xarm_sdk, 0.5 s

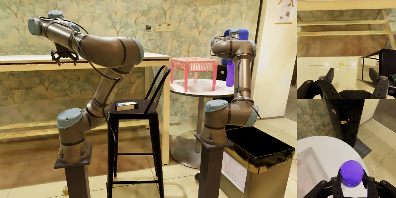R 691 -949 1010, 44 -37 -82, -63 -77 1, 49. L 376 438 1040, 48 -2 -88, -1 -100 1, 87. Camera -903 191 1160, 94 -20 -28, -21 -98 -1
right.set_servo_cartesian([691.4, -949.5, 1009.7, 179.4, -34.9, -39.1])
right.set_gripper_position(471)
left.set_servo_cartesian([376.3, 438.1, 1039.9, 179.2, -28.8, -0.3])
left.set_gripper_position(848)

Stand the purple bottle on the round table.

right.set_servo_cartesian([682.2, -942.3, 1024.4, 179.4, -34.9, -39.1])
right.set_gripper_position(850)
